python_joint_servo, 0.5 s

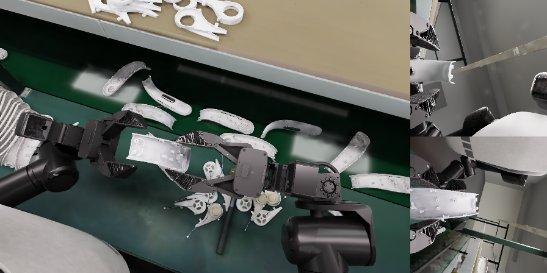R joints 15 -43 -5 -123 -40 -7 79, 264 -103 345, -11 99 0, 96 11 26, 48. L joints 5 25 -34 -108 35 -37 -57, 251 -50 379, -4 -82 58, -96 -12 -24, 64. Camera 146 -204 759, 38 13 -91, 33 -95 0
right.servo_j([0.266, -0.751, -0.094, -2.153, -0.702, -0.125, 1.376])
right.gripper.move(0.048)
left.servo_j([0.082, 0.441, -0.592, -1.890, 0.612, -0.642, -0.989])
left.gripper.move(0.064)

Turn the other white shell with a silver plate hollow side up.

right.servo_j([0.262, -0.790, -0.146, -2.219, -0.758, -0.056, 1.342])
right.gripper.move(0.036)
